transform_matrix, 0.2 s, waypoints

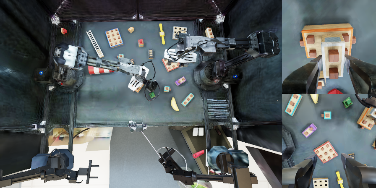R -4 -194 237, 0 2 -100, 16 99 2, 47. L -55 8 82, 0 3 -100, -81 59 2, 31. Camera -310 -5 1035, 19 -1 -98, -1 -100 1
right matrix: -0.987 0.162 -0.004 -0.004 0.161 0.987 0.023 -0.194 0.008 0.022 -1.000 0.237; gripper: 0.047
left matrix: -0.587 -0.810 -0.004 -0.055 -0.810 0.586 0.026 0.008 -0.019 0.018 -1.000 0.082; gripper: 0.031

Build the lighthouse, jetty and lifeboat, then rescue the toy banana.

right matrix: -0.987 0.164 -0.002 -0.002 0.164 0.986 0.017 -0.194 0.005 0.016 -1.000 0.235; gripper: 0.048
left matrix: -0.585 -0.811 -0.004 -0.055 -0.811 0.585 0.005 0.005 -0.002 0.006 -1.000 0.079; gripper: 0.019
